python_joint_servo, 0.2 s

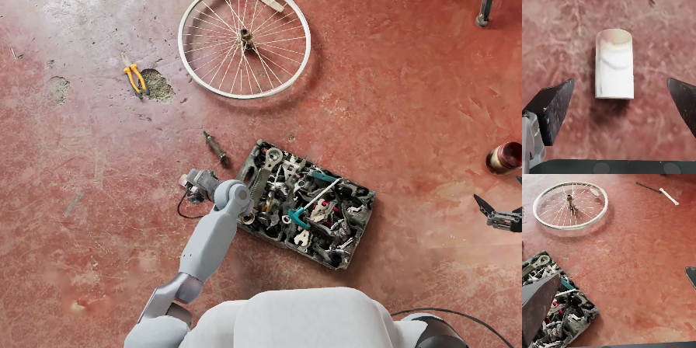R joints -133 52 110 122 52 -34 -51, 299 -464 539, 77 28 -58, 35 -94 1, 101. L joints 55 -80 0 -72 -66 -2 -71, 447 251 46, 33 47 -82, 82 -58 0, 76. Camera 120 47 1452, 24 -1 -97, -5 -100 0
right.servo_j([-2.321, 0.904, 1.924, 2.121, 0.913, -0.594, -0.887])
right.gripper.move(0.101)
left.servo_j([0.964, -1.400, 0.002, -1.261, -1.154, -0.034, -1.237])
left.gripper.move(0.076)

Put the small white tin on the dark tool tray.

left.servo_j([0.929, -1.367, 0.050, -1.209, -1.208, -0.071, -1.213])
left.gripper.move(0.075)
